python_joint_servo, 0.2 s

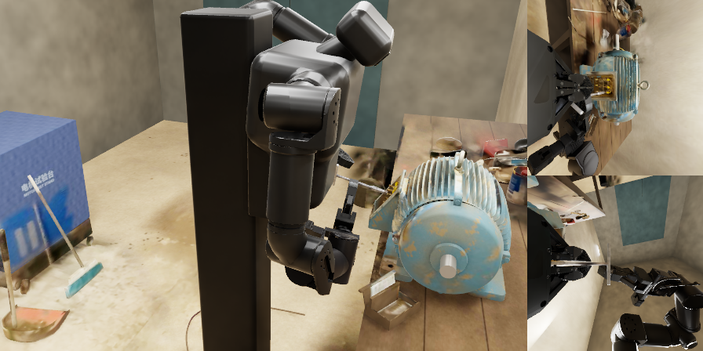R joints -6 -10 76 -74 89 -23 -55, 44 248 243, -1 86 50, 18 -49 85, 8. L joints 113 1 12 -129 16 -49 -13, 18 285 294, 86 -5 -51, -5 -100 0, 0. Camera 248 -1054 861, -32 85 -42, 94 35 0
right.servo_j([-0.103, -0.182, 1.324, -1.291, 1.555, -0.397, -0.967])
right.gripper.move(0.008)
left.servo_j([1.972, 0.016, 0.204, -2.251, 0.273, -0.853, -0.234])
left.gripper.move(0.000)

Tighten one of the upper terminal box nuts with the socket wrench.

right.servo_j([-0.117, -0.171, 1.319, -1.265, 1.552, -0.402, -0.979])
right.gripper.move(0.000)
